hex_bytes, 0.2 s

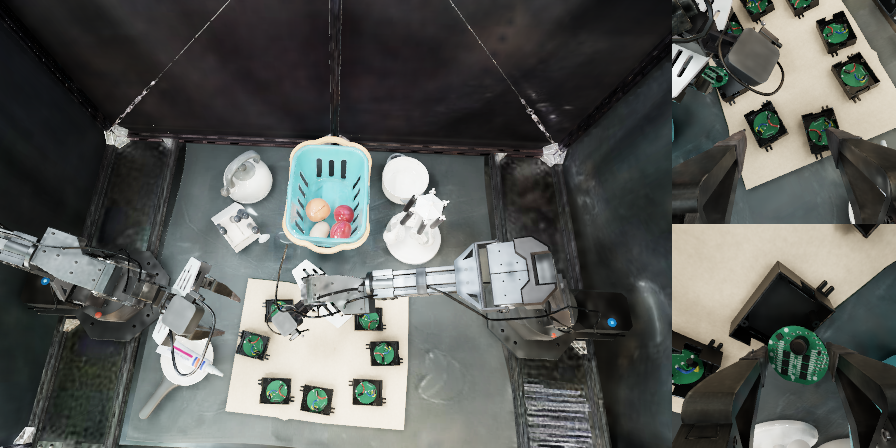R -10 913 170, 6 99 15, -65 -8 76, 40. L -195 761 100, 69 71 -17, -41 18 -89, 57. Camera 959, 1 94 34, 100 -1 0

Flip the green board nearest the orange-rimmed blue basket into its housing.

85D79C6B679D94771A89D80080080080080080017D
